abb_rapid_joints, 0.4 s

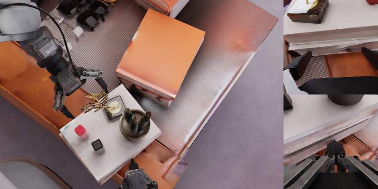R joints -96 55 14 103 4 -4 -24, 259 -91 63, 48 61 -63, 79 -62 0, 0. L joints 60 -51 3 -89 8 -7 62, 294 74 66, -4 -70 -71, -99 14 -8, 100. Camera 161 -208 1012, 24 22 -95, 66 -75 0
T_ROB_R: MoveAbsJ [-95.5,55.4,13.7,102.5,3.9,-3.7,-24.2], vmax, fine, tool0;
T_ROB_R: g_MoveTo 0.0;
T_ROB_L: MoveAbsJ [59.9,-51.5,2.6,-88.5,8.0,-6.5,61.6], vmax, fine, tool0;
T_ROB_L: g_MoveTo 100.4;

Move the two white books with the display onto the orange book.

T_ROB_R: MoveAbsJ [-99.2,52.6,16.7,115.0,7.7,-8.0,-25.7], vmax, fine, tool0;
T_ROB_L: MoveAbsJ [60.9,-48.9,-0.1,-99.5,2.8,-1.0,64.7], vmax, fine, tool0;
